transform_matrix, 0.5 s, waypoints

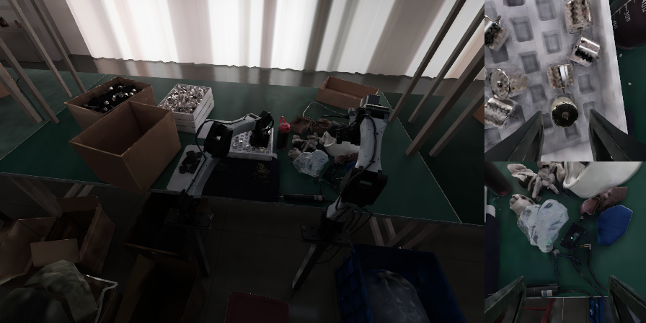R 276 -348 299, 48 0 -88, 0 -100 0, 77. L 462 7 60, 30 -19 -93, -17 -97 15, 44. Camera -490 0 918, 69 9 -72, 13 -99 0
right matrix: 0.878 -0.004 0.478 0.276 -0.004 -1.000 -0.001 -0.348 0.478 -0.001 -0.878 0.299; gripper: 0.077
left matrix: 0.938 -0.172 0.300 0.462 -0.117 -0.974 -0.192 0.007 0.325 0.146 -0.934 0.060; gripper: 0.044

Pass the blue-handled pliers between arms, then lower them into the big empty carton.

right matrix: 0.962 -0.061 0.265 0.261 -0.062 -0.998 -0.008 -0.320 0.265 -0.009 -0.964 0.154; gripper: 0.031
left matrix: 0.937 -0.223 0.269 0.456 -0.088 -0.896 -0.435 0.010 0.338 0.384 -0.859 0.180; gripper: 0.054
